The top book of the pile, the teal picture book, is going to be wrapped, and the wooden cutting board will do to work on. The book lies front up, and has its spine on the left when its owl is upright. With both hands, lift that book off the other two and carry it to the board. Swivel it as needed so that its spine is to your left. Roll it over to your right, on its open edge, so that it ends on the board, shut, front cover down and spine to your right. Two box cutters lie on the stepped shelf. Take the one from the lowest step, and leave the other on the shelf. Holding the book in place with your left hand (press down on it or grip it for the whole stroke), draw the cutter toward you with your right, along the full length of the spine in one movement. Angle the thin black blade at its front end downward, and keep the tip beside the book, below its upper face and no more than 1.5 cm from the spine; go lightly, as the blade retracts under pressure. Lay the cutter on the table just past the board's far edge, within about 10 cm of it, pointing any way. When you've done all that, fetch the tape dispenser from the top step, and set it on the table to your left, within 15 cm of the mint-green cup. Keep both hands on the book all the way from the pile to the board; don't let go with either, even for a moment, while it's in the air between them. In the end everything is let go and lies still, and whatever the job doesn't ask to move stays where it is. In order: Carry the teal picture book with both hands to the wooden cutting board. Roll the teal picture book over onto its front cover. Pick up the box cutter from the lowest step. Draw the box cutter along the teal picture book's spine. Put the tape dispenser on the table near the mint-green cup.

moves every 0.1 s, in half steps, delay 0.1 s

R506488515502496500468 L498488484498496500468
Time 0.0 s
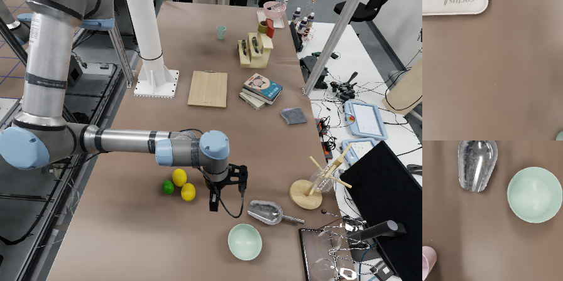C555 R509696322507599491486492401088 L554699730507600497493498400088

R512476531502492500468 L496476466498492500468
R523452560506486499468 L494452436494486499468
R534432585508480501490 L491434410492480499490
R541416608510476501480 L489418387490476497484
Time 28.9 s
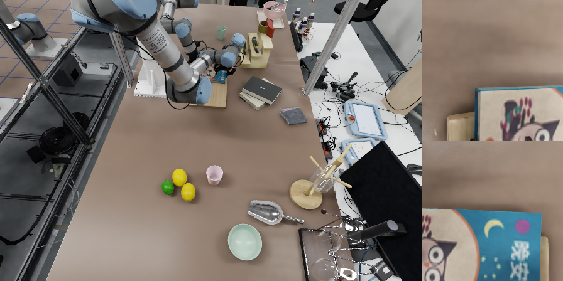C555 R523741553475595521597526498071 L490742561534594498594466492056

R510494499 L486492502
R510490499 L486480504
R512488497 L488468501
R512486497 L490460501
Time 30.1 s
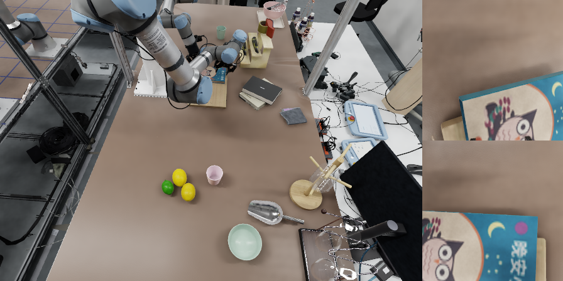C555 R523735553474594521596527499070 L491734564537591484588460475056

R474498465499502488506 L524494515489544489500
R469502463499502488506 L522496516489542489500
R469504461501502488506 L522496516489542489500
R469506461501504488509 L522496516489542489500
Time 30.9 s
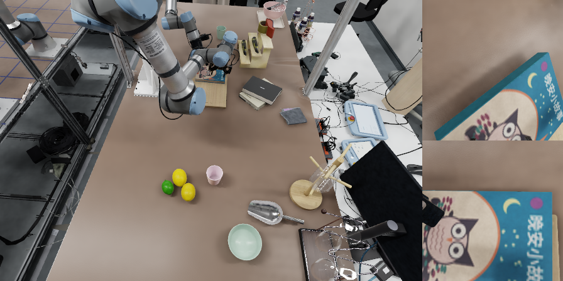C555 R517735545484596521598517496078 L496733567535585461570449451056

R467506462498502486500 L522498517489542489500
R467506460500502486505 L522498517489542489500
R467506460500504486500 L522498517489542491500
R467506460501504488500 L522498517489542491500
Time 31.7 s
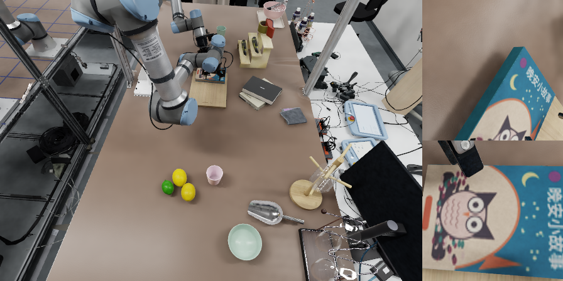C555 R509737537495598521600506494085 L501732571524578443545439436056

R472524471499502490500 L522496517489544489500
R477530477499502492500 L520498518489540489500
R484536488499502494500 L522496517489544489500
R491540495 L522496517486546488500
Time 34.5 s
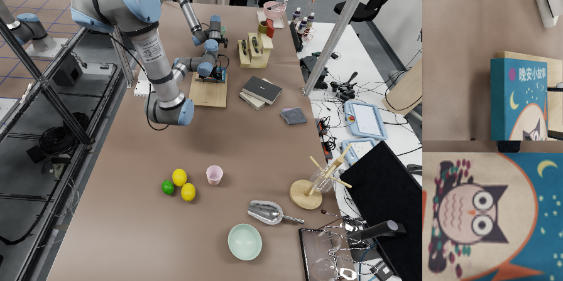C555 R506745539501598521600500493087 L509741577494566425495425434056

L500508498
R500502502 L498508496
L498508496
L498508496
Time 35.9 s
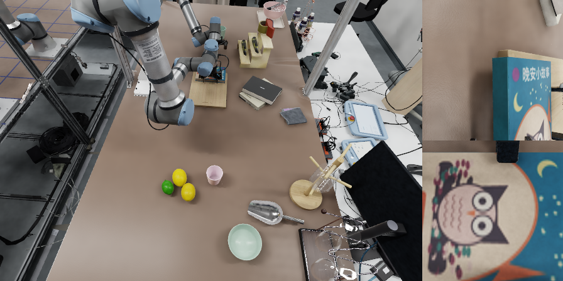C555 R506745540501598521600500493087 L509743575494566425495425435056

L493502455
L494502463
L495496474
L498492486498500500500
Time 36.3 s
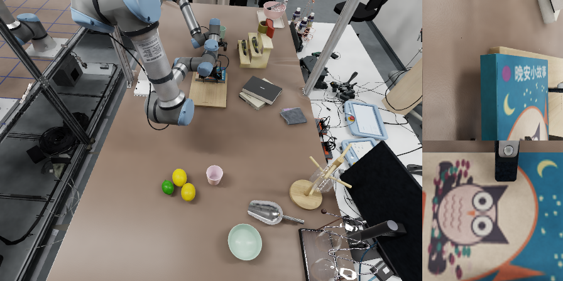C555 R506745540501598521600500493087 L508743570494566425495425435056

R500500498 L499480494496500500493
R500500496 L500466498492500501493
R500500496 L500466500492500501493
R501500494 L500460500490500501488
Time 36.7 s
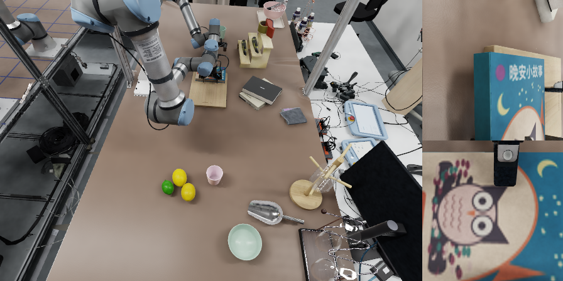C555 R506745540501598521600500493087 L508742569494565424495424435052

R501500492 L501454492490500499494
R501500492 L501452490490500499494
R501500490 L500450486494500499491
R501500490 L500450482
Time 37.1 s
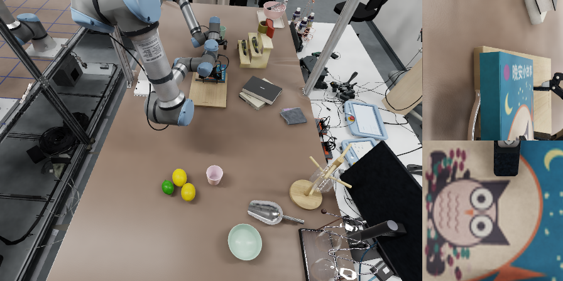C555 R506745539501598521600501493087 L508737569494562422495422438044

R501500488 L500450480
R503500490 L502460484
R503500490 L502462480506500499500
R503500490 L501464478510500499500
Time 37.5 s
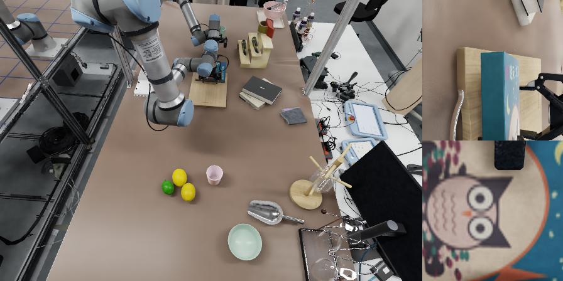C555 R505745538501598521600501493087 L507732566494561421495421439040

R503500488 L501462474514500500500
R503500490 L499466476514500498500
R502496480500502500500 L500470480514500498500
R502494470500506500500 L500474482512500499500
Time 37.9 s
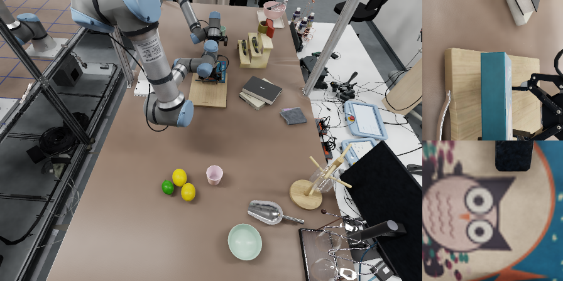C555 R505745537501598521600501493087 L507728563494565424495424435040

R503490459500508502500 L500476484512500499500
R504488453500510502500 L500478486512500499500
R504488449500510502500 L500478486512500499500
R504488447500512502500 L500478486512500499500
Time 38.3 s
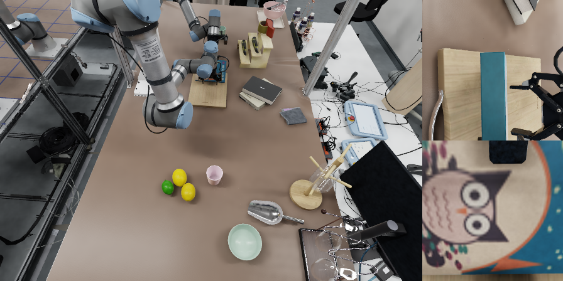C555 R505744534501598521600501491087 L507725561494569428494428431040

R504488447500512502500 L502478486512500499500
R504488447498512502500 L502480486512500499500
R504486447498512502500 L502482486514500498500
R504486447498512502500 L500482486514500498500
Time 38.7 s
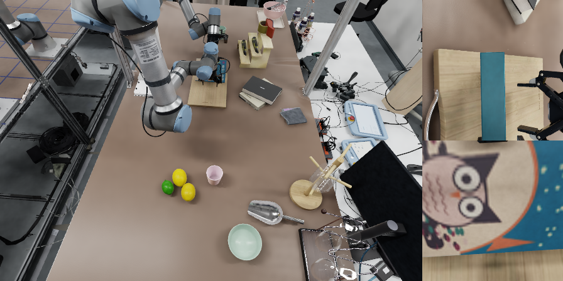C555 R506742528501598522599502486087 L507723560495573431494431428040

R504486447498512502500 L500484486514500498500
R504486447500512502500 L500484486514500498500
R504488447500512502500 L500484486514500498500
R504488445500512502500 L500484486514500500500
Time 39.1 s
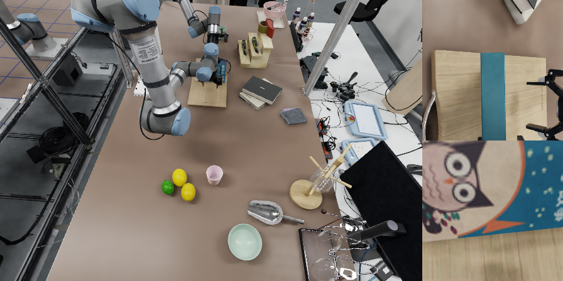C555 R506740523501598521598503481087 L507722558495577436493436424040

R504488449500510502500 L498486486514500500500
R504486449500510502500 L498486484514500500495
R504486449500510502500 L498486484514500498495
R504486449500512502500 L498486484514500498495
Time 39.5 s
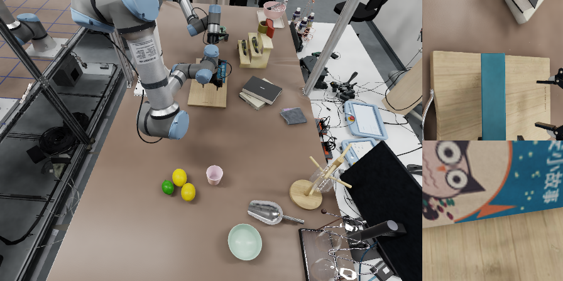C555 R506739517501598521597504477087 L507721556495580441494440420040

R504486447498512504500 L498488484514500498490
R504486447498512504500 L498488484514500498500
R502486447498512504500 L498488484516500498500
R502486447498512502500 L498488484516500498500
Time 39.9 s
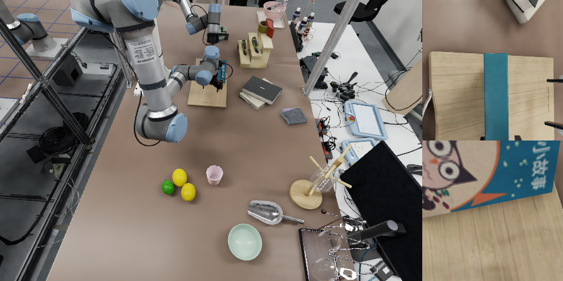C555 R506737511501598521596505473087 L507719554496584446493445416032

R502488449500512502500 L498488484516500498505
R504488449500512502500 L498488484514500498505
R504488449500512502500 L498490484514500500505
R504486449500512502500 L498490482514500500505
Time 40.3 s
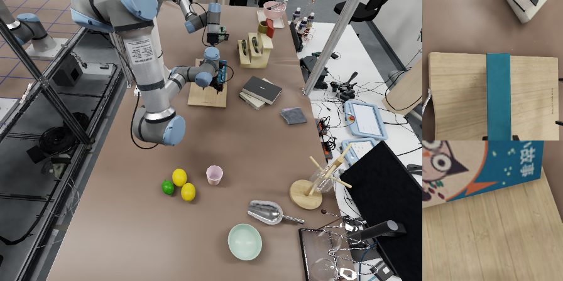C555 R506735506501598521595506468087 L507718553496587451493451413032

R504486447500512502500 L498490482516500500500
R504486447500512502500 L498490482516500498500
R502486447500512502500 L498490482516500498500
R502486447500512502500 L498490482516500498500
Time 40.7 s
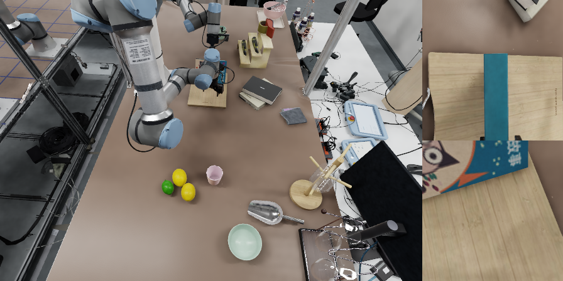C555 R506734500501598521593507464087 L507718551496590457493457410035

R502486449498512502500 L498490484514500498500
R504486451498512502500 L498490484514500500500
R504486451498514504500 L498492482516500500500
R504486449498516504500 L498492482516500500500
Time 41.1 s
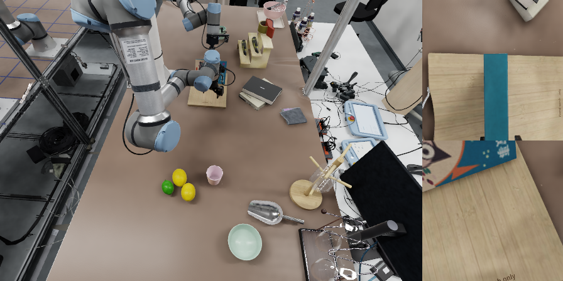C555 R506732494501598521591508459087 L506717549497593463493463407035

R506486449500518504500 L498492482516500500500
R506484447500518504500 L496492482516500500500
R506484447500518504500 L496492482516500498500
R506484449500518504500 L496492482518500498500
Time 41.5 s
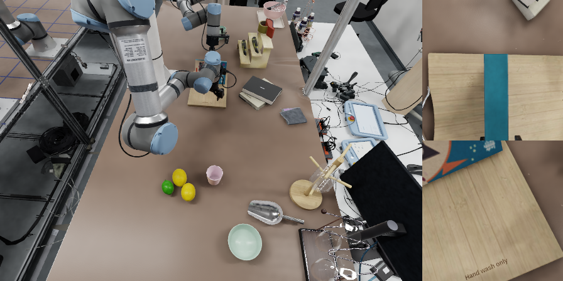C555 R507730489501598521588509453087 L506716547497595469493469405035

R505488457500514502500 L498494484514500498500
R505488457500518504495 L498494482516500500500
R507488457500520504495 L498494480520500500500
R507486455499524506495 L497496478522500499500
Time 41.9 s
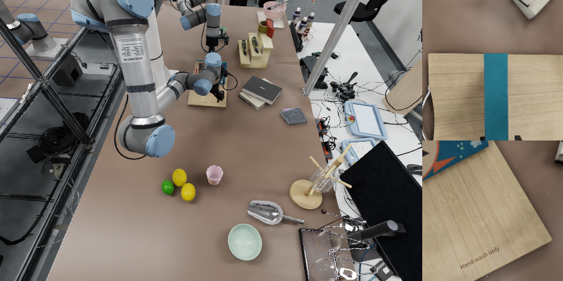C555 R507728484501598521584511447087 L506715544497597476493476403035

R508484453499526506490 L497496474526500499500
R509486457499524506500 L497496478524500499500
R509486455499526506500 L497498476524500499500
R509486455501528506500 L497498474526500499500
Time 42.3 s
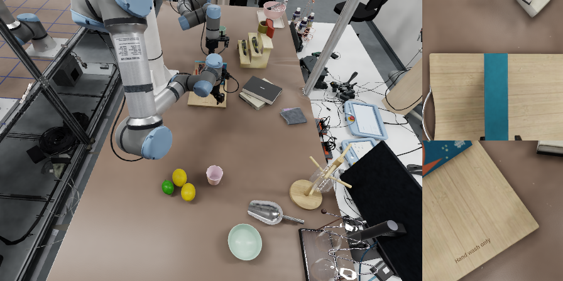C555 R508726479501598521579513439080 L506715542498599485492485401035

R510486452501530506500 L497500472528500499500
R510484452501532506500 L496500470528500499500
R510488463500526504500 L497498478522500499500
R510488463500526504500 L497498476522500499500
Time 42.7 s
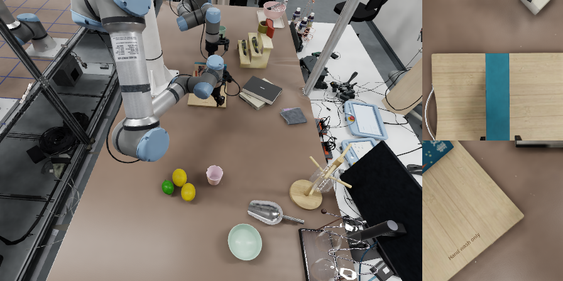C555 R509725474501598521570515431076 L505715538498600496492496400035

R509486461499526506500 L497498474524500499500
R509486457499528506500 L496498468526500499500
R510484452499530506500 L498498466530500498500
R507488461499524506500 L497498472522500499500
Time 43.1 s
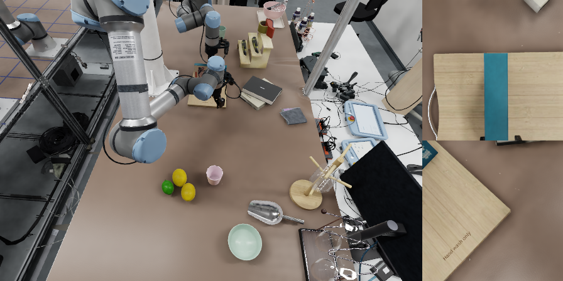C555 R510723470501598521562516423076 L505715535499600506492506400035

R509488461501526506494 L497500472524500499500
R509488461501526506494 L496502470524500499500
R509486457501530506494 L496502468526500499500
R511484454501532506490 L498502466528500501500
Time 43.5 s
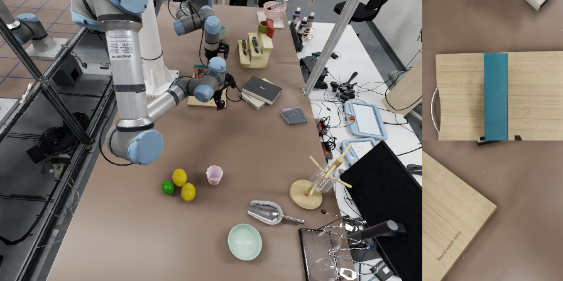C555 R511722465501598521553518417075 L505715531499599517492517402035

R508488463500524504500 L497502474522500499500
R507488461501526506500 L497504472524500499505
R509488461499526506500 L497504472524500499505
R509486457499528506500 L496506468526500499505
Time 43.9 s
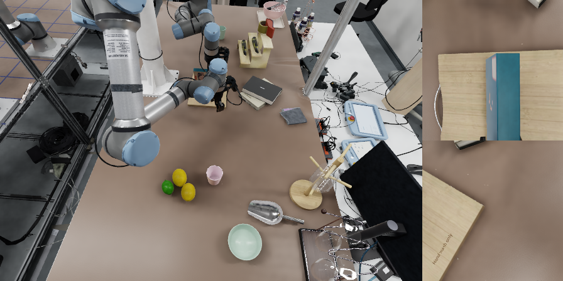C555 R512720461501598521543519412067 L504716528499596527492527404035

R510484452499530506500 L496508466528500499505
R507488461499524506500 L497506474522500499500
R507488461501526506500 L497508474522500499500
R507488461501526506500 L497510474524498499500
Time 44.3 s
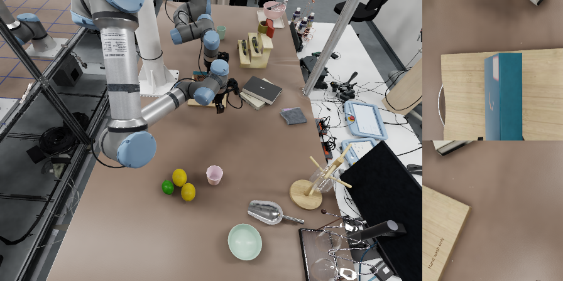C555 R513718456501598521532520407066 L504717524500593537493537407040

R509486457501530506500 L499512472526498499500
R511484454501532506500 L498514468528498499500
R508488463500524504500 L499510476522500499500
R507488461501524506492 L497512476520500500505
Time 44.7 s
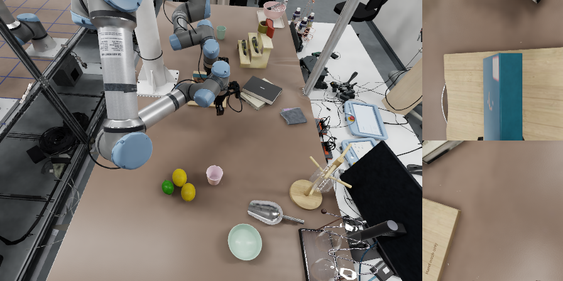C555 R514717452501598521521521404066 L504719521500589546493546412040

R507486461499526506492 L497514476518500500505
R509486457499528506492 L497516474520500500505
R510484452499532506490 L496520470520498500505
R510484450499532506494 L497522478520498500500
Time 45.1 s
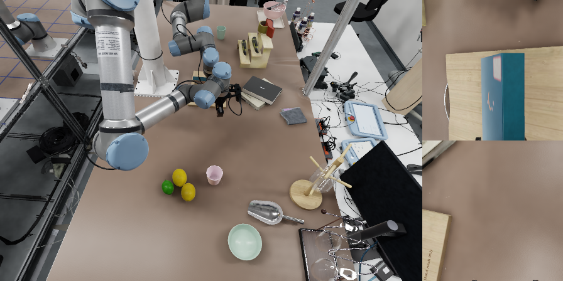C555 R515715447501598521510521403060 L504721518500584554493554416045

R510484450501534508500 L498524486522498499500
R510484450501534508500 L499524494522500499500
R510484450501534508500 L500526500522500497500
R510482452499536506500 L501530506520500498506
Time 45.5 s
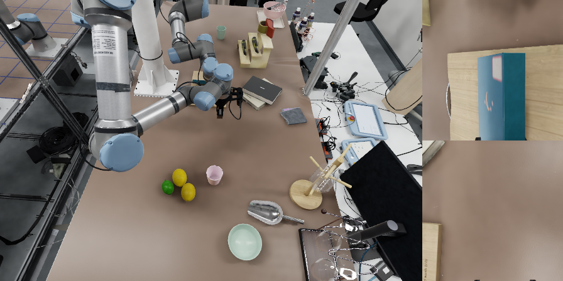C555 R516713442501598521497521402055 L503724516500579561494561421045

R513482454497540506500 L501534510520500498506
R513480456497542506500 L501538512518500498506
R514478468497542506500 L502540516516500498510
R514478478495542505500 L502540518516500498505
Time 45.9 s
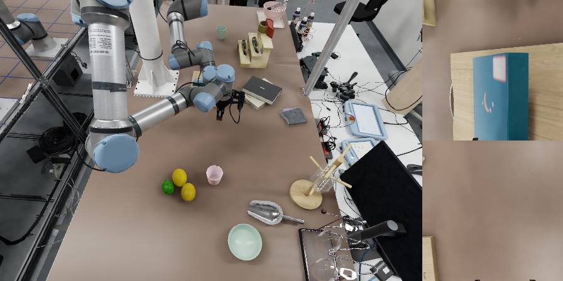C555 R518711437502598521481520404055 L503728517500574568494567426051

R514480486495542505500 L500540518514500498505
R511484491494534503500 L502532516512500499500
R514482498494536503500 L502532516508500499506
R514482502492536501500 L502534518506500499506
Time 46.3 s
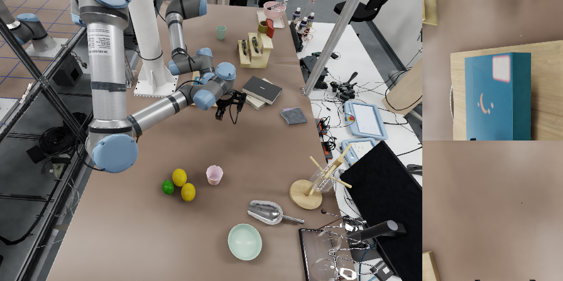C555 R519709435503598518465518408055 L504733519501570572495572431055

R515480504492538501500 L502536520504500500506
R513482505494532501500 L502528518502500500505
R509486505494528501500 L500520500498500500500
R509488505494524503500 L498512484494500501500
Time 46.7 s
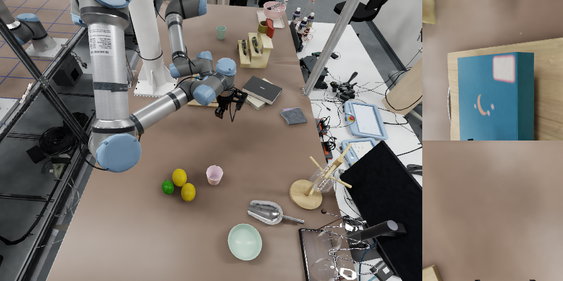C555 R521706436505599515451515414055 L504737521501568573495573432061

R507488505494522503500 L497508472492500501500
R507488505494522503500 L496504462488500501500
R507488505494522501500 L496498452486500500500
R506490503496522500500 L496498450486500500500
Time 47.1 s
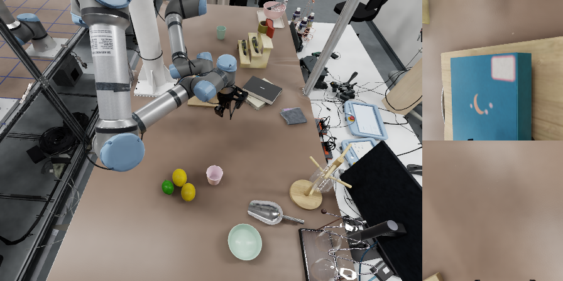C555 R522705437506599512443513419055 L504738519501570571494571430061

R508490503496522500500 L497486462484500500500
R508490503496524500500 L497474472482500500500
R509488505494524501500 L498462482478500501500
R509488505494524501500 L500458496478500501500
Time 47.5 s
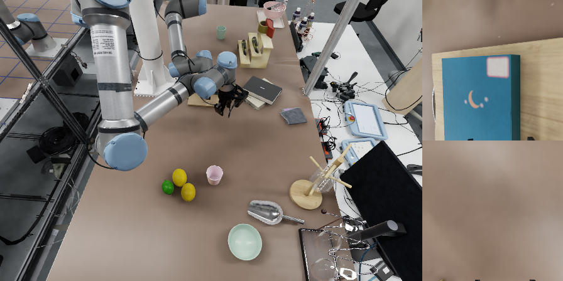C555 R523703437506599510436512424055 L503737513501575566494566425061

R507488505494524501500 L502454500476498501500
R507490505496522500500 L504458503478498501500
R509484507494532503500 L504462516468500502500
R513480510490542503500 L505464526458500501500
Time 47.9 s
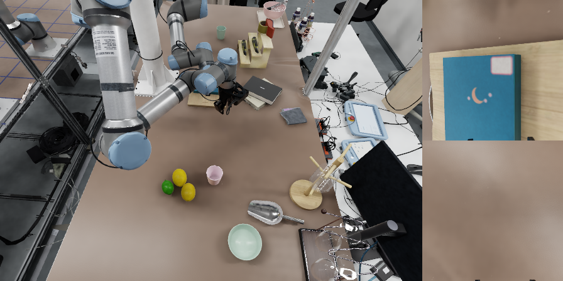C555 R524702438507600507429510431055 L503732512501581558494558419061

R518474512488552503500 L506466536448500502495
R520470514486558504500 L507464543442500501495
R522468516486562504500 L508464547438500501492
R522466516486564504500 L506462550436500502492
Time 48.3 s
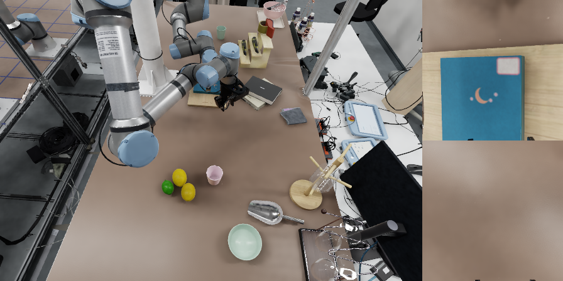C555 R526699440506600501416506446055 L503728516500591541494541409059

R522466516486566502500 L506462550436502502494
R522464516486566502500 L506460550434502502494
R522464516486566502500 L506460548434502502494
R522466516486564502500 L506458548434500502495
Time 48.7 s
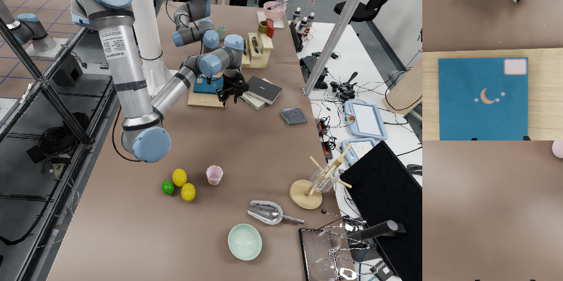C555 R528695442505600494405503470055 L504724521499599515493515401052

R517474510488550503500 L505464540448500502494
R513482507492536501500 L504472532460500501495
R508488501494524501500 L503478524472500501500
R506492499496514500500 L504486516482500500500
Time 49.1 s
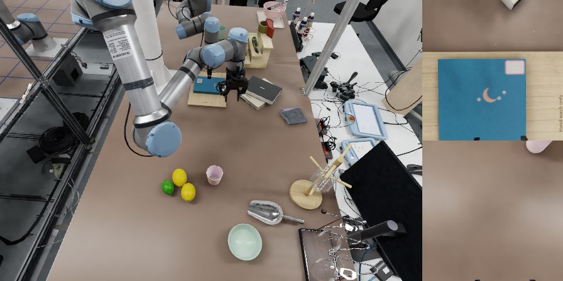C555 R530692444502599489400501491055 L504721525499600492492492401046

R504496498496510500500 L503488512486500500500
R504496498498508500500 L503492510488500499500
R504498498498506500500 L503492510490500499500
R504498498 L503492510490500499500
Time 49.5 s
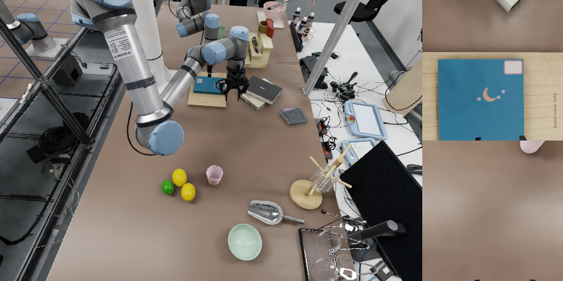C555 R531691444501599488400501496055 L504719527498599485492485401045

R504498498498506500500 L503492510490500501500
R504498498 L503492510490500501500
L503492510490500501500
R502498500500504500500 L503492508492500501500
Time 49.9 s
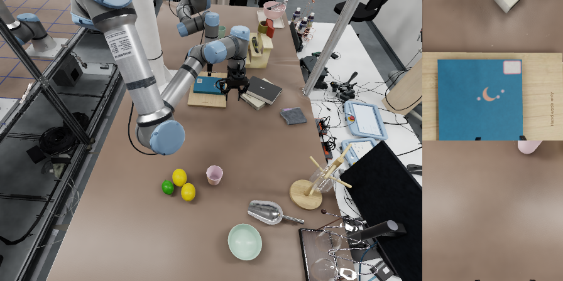C555 R531691444501599487400500498055 L504719528498598481492481402045

L503494508492498499500
R502498500500504500500 L505494507492498499500
L505494505494498499500
L505496505
